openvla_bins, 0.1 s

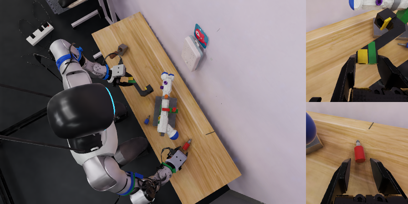R 137 225 1018, 59 -50 64, 75 64 -19, 37. L -106 -100 1041, 82 19 54, -3 95 -30, 36. Camera 1067, 0 -27 -96

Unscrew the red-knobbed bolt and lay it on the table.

128 128 128 128 128 128 118 128 126 144 131 124 129 0
